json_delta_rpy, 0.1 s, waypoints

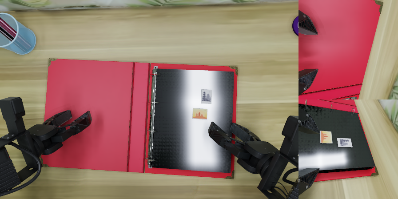R 272 -180 50, 47 41 -78, -5 -87 -49, 71. L 305 221 32, 44 -40 -80, -5 -90 42, 71. Camera 308 -8 720, 6 4 -100, 0 -100 -4

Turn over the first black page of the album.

{"right": {"position": {"x": -4.0, "y": -2.0, "z": 4.0}, "rotation": {"roll": 5.1, "pitch": 0.2, "yaw": 0.0}, "grip": 0.65}, "left": {"position": {"x": -8.3, "y": -2.1, "z": -6.0}, "rotation": {"roll": 0.1, "pitch": 1.7, "yaw": -0.3}}}
